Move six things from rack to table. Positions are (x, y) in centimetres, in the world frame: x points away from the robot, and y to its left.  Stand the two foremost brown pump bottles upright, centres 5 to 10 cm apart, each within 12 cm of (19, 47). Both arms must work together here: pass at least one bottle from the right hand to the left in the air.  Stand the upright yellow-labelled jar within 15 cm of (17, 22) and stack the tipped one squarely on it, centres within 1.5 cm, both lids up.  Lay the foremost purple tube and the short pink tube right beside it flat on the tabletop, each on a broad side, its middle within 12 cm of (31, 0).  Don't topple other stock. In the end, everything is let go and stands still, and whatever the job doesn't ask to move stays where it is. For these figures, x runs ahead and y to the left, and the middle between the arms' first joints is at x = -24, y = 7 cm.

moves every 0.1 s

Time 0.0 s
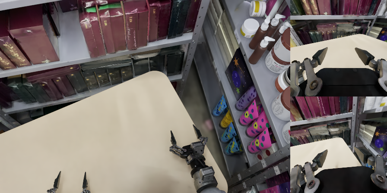C567 R533772334474527593596501526089e576747175 L434769292504523597600500496088e430719134

R505495504501503500473
R510491509502507499473
R520481518504514499480e498511513
R527473525505520499493e496518522
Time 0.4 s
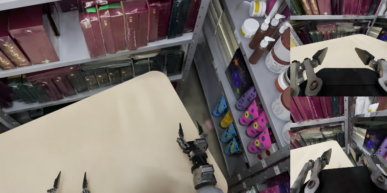C567 R541767339490525596599498510063e572750179 L434769292504523597600500496088e430719134

R531464532507524498500
R535458538508527498500
R537456540509529500500e463539559
R539456541509529500500e468535573
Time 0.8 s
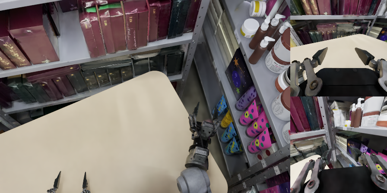C567 R559752352531515594595495469062e560763197 L434769292504523597600500496088e430719134

R536457542509528498500
R537457542509529498500
R532463537508526499500e473510585
R530467533507523499500e488501581
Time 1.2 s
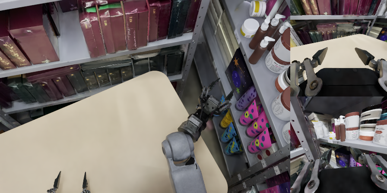C567 R575737366566504575575498434062e547770227 L434769292504523597600500496088e430719134

R520475526505515498500
R513483519503510499500
R507493508501505500500e506497521
R502498503e510499510
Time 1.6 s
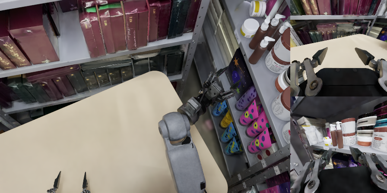C567 R580731372575501567567500425062e546769242 L434769292504523597600500496088e430719134

R500498501
hold
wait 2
R504501504
R508502508
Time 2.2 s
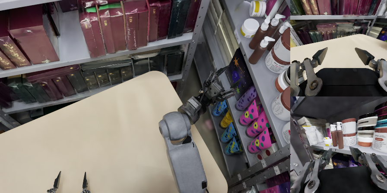C567 R580731373574500567567500426062e549769244 L434769292504523597600500496088e430719134

R519503516500501500500e525495517
R527504522500502500500e533493524
R535500527500503498500
R536503530
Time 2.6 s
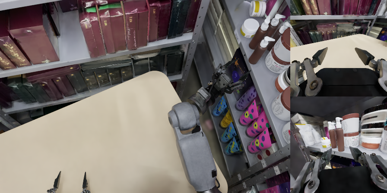C567 R591733382576501565565500424062e558766251 L434769292504523597600500496088e430719134

R535503529e525489523
R533502525e527488521
R525498519
R518499515
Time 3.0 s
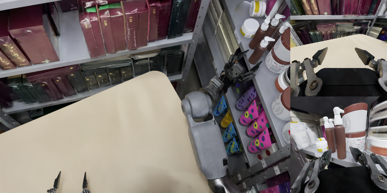C567 R602734391576500565565500424062e565762258 L434769292504523597600500496088e430719134

R512500509
R509499506
R504500503e509496504
Re508497503
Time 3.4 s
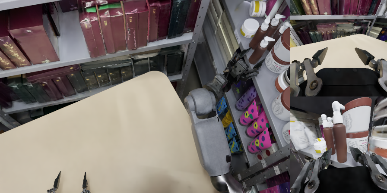C567 R605734393576501565565500424062e567761260 L434769292504523597600500496088e430719134

hold
hold
hold
hold
R500500500500501499460 L500500500500500500475
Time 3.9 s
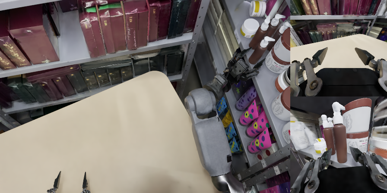C567 R605734393576500565565500424057e568761260 L434769292504523597600500496085e430719134

R500500500500501499460 L500500500500500500475
R499500500500500500460 L500500500500500500481
R499500500500500500466 L500500500500500500495
R499500500500500500466
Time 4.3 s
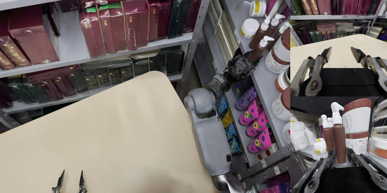C567 R605734393577500564564500423034e568761261 L434769292504523597600500496063e430719134

R500500500500500500466
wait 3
R499499500
hold
R497496497 Le486498501
R495494495 Le483497502
R487491489 L503499501
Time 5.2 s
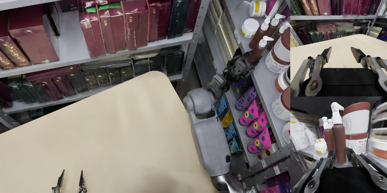C567 R603733392577500564564499423034e567761260 L434769292504523597600500496063e426719134

R480491483 L503499502500501500500
R468493478501497500490 L507495510500505500500
R461496475501494500490e500508478 L511491517500509500500e471512512
R451502473500488500490e508509466 L515484526501513501500e462520521
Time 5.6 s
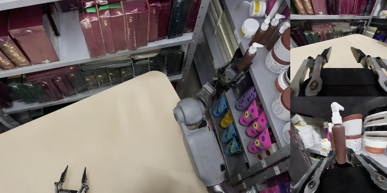C567 R590730383573500568568500427034e567764253 L438768296513524596599499486063e420722138

R445505474500483500490 L519482530501515501500
R439510474500477500490 L520478534501516501500
R435512474500474500490 L521478535501517501500
R434514474500473499490 L521477537502518502500
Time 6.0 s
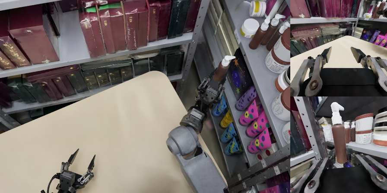C567 R565734374547499588588500453034e575765236 L448761308536524590593499463063e405733152

R434514475500473500490 L520480537501517502500
R434516477500475500490 L520481536501517502500
R434516479500476499490 L521481536501517501500
R432519482499477499490 L519483536500516501500
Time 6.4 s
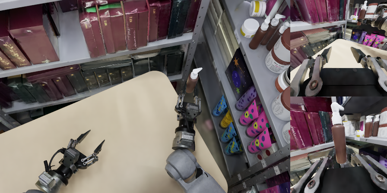C567 R537740366513499599599501487034e586761225 L458753322558524578580499440063e391744176

R433519484499478499490 L519483536500516502500
R433519485500478500490 L519484537501517502500
R434520485500479499490e504498498 L518484537501517502500
R434522485500479499490e499500501 L517487537500515502500
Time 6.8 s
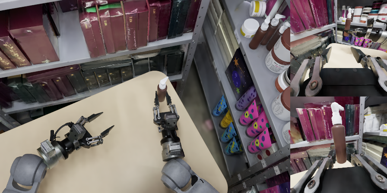C567 R509747360482499598598500518034e589759224 L468746334576524560562500422063e384748205

R434521485500479500490 L518487537500514502500
R442518488500482499490 L521493534499510501500e497494561
R450514490500484499490 L522499533499507501500e501494552
R464509494500489500490 L524507526499504501500
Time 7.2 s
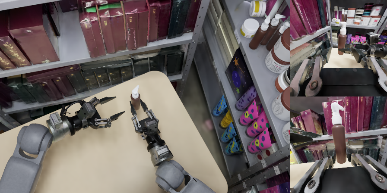C567 R487754355458500591591500542034e589760228 L479742346584524548549499413063e385748228

R477506497500493500490 L522510523
R489503499500496500490 L518510517
R497500500 L513509514
Re498501497 L506507511
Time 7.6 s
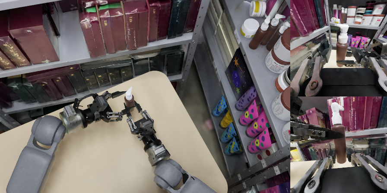C567 R482755354454500589589500546034e588760229 L487745351585524547548499412063e390750236

Re497502497 L502506508e495494506
L497505506e492493503
L495504504
L494503504
